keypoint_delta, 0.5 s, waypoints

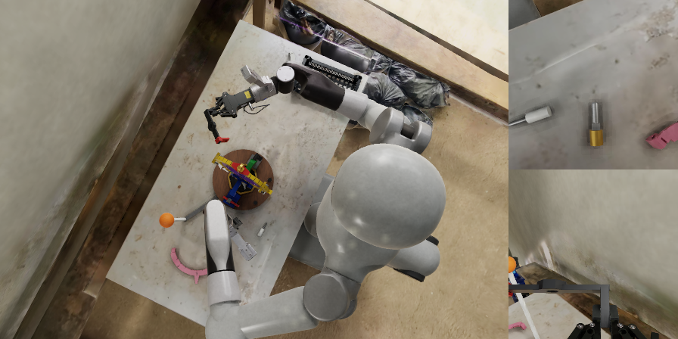R -131 1097 337, -91 0 -40, -40 18 90, 9. L -85 1354 -55, 14 97 -22, -75 -5 -66, 29. Camera 1434, 0 99 13, 100 0 0

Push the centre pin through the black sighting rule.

R500500500497501507504498492 L506521478508503509501500504
